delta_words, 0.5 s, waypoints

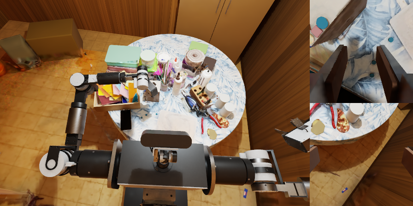R 589 679 266, 4 82 57, 83 -35 44, 74. L -13 962 604, 14 98 11, 64 0 -77, 26. Camera 1150, 2 87 48, 100 -2 0

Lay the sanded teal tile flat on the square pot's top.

L right 38 down 98 near 42 tipnear 1 cw 30 tipleft 4
